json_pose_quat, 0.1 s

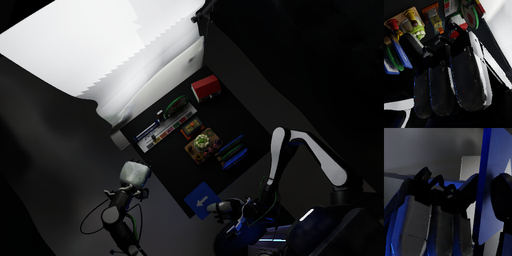R 219 157 3, 93 37 0, 0 0 100, 6, tips 40 87 64, 43 55 69, 23 74 5, 38 72 -9, 49 71 -26. L 440 272 161, -48 -39 -79, 63 -78 1, 36, tips 34 -103 75, 34 -41 77, 17 -76 7, 31 -76 -4, 42 -79 -24. Camera 215 248 1392, 21 -19 -96, -68 -74 0
{"right": {"position": [0.219, 0.157, 0.003], "rotation": [0.396, 0.395, 0.587, 0.585], "gripper": 0.006, "thumb": [0.040, 0.087, 0.064], "index": [0.043, 0.055, 0.069], "middle": [0.023, 0.074, 0.005], "ring": [0.038, 0.072, -0.009], "little": [0.049, 0.071, -0.026]}, "left": {"position": [0.440, 0.272, 0.161], "rotation": [0.112, 0.892, 0.314, -0.306], "gripper": 0.036, "thumb": [0.034, -0.103, 0.075], "index": [0.034, -0.041, 0.077], "middle": [0.017, -0.076, 0.007], "ring": [0.031, -0.076, -0.004], "little": [0.042, -0.079, -0.024]}}

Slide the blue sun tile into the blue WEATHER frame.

{"right": {"position": [0.217, 0.157, 0.007], "rotation": [0.397, 0.395, 0.586, 0.585], "gripper": 0.000}, "left": {"position": [0.439, 0.272, 0.161], "rotation": [0.112, 0.891, 0.314, -0.307], "gripper": 0.040, "thumb": [0.033, -0.103, 0.075], "index": [0.034, -0.042, 0.077]}}
